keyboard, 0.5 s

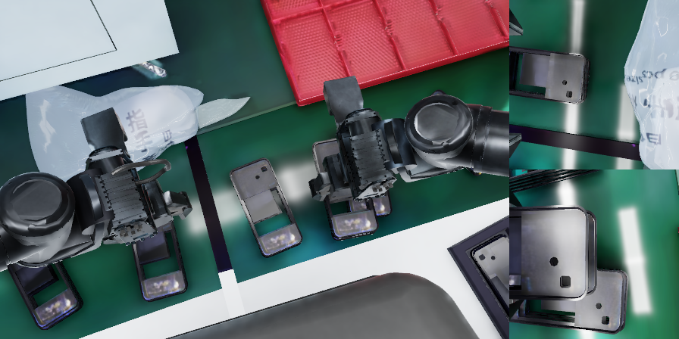R 146 841 212, 0 100 1, 98 -1 19, 73. L -158 795 145, 0 100 0, 93 0 37, 92. Camera 907, 0 96 28, 100 0 0

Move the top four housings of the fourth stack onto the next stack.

R> d28 f4 w5 e2 x22
